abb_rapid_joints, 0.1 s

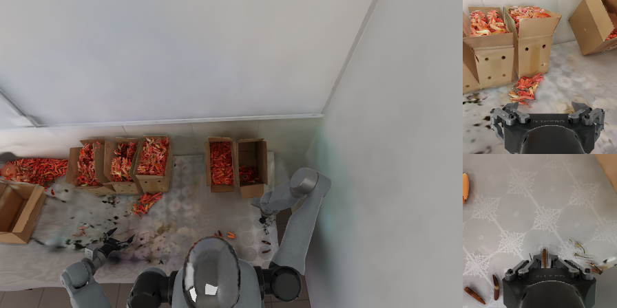R joints -137 -67 43 104 99 -21 -2, 368 -257 15, 0 1 -100, 86 -51 0, 16. L joints 110 -68 -91 -113 -14 28 69, 302 467 192, 76 -31 -57, -38 -93 0, 102. Camera -84 -37 1446, 55 -4 -83, -6 -100 1
T_ROB_R: MoveAbsJ [-136.7,-67.3,42.6,103.7,99.5,-20.5,-2.1], vmax, fine, tool0;
T_ROB_R: g_MoveTo 15.7;
T_ROB_L: MoveAbsJ [110.3,-67.7,-91.4,-113.4,-13.5,28.3,69.2], vmax, fine, tool0;
T_ROB_L: g_MoveTo 101.7;

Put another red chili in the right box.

T_ROB_R: MoveAbsJ [-136.6,-67.8,42.1,103.8,99.8,-20.2,-1.8], vmax, fine, tool0;
T_ROB_R: g_MoveTo 23.0;
T_ROB_L: g_MoveTo 101.8;
